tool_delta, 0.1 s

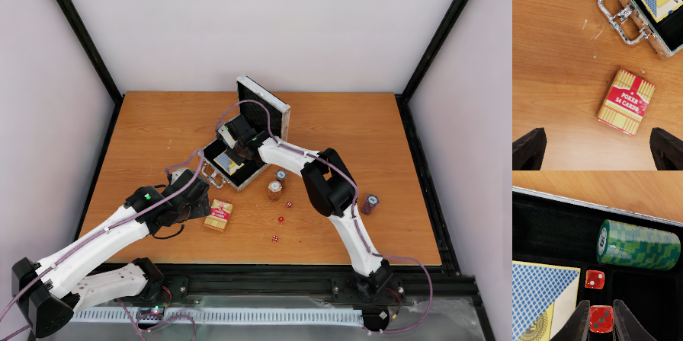R -77 896 638, -32 77 55, 63 -26 73, 14. L -187 799 376, 3 87 49, 98 -12 15, 72. Camera 952, -1 85 52, 100 1 0

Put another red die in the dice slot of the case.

R506505498495503502486 L500500500500500500499
